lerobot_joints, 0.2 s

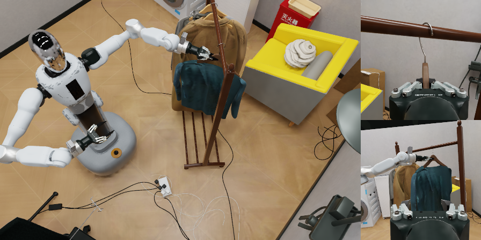R joints 13 28 -32 103 82 -19 -49, 445 -12 1210, 5 99 -10, 99 -6 -11, 70. L joints 115 0 -108 -86 -96 24 -24, 601 710 1307, 90 42 -13, 43 -90 9, 12. Camera 1183 -209 2575, -31 33 -89, 71 70 1
{"right_j1.pos": 12.8, "right_j2.pos": 27.9, "right_j3.pos": -32.3, "right_j4.pos": 103.2, "right_j5.pos": 82.2, "right_j6.pos": -19.3, "right_j7.pos": -48.6, "right_grip.pos": 69, "left_j1.pos": 115.4, "left_j2.pos": -0.1, "left_j3.pos": -108.2, "left_j4.pos": -85.8, "left_j5.pos": -96.2, "left_j6.pos": 23.5, "left_j7.pos": -24.0, "left_grip.pos": 12}

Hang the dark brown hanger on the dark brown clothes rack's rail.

{"right_j1.pos": 12.8, "right_j2.pos": 27.9, "right_j3.pos": -32.3, "right_j4.pos": 103.2, "right_j5.pos": 82.2, "right_j6.pos": -19.3, "right_j7.pos": -48.6, "right_grip.pos": 69, "left_j1.pos": 115.5, "left_j2.pos": 0.0, "left_j3.pos": -108.2, "left_j4.pos": -86.1, "left_j5.pos": -96.4, "left_j6.pos": 23.3, "left_j7.pos": -24.9, "left_grip.pos": 51}
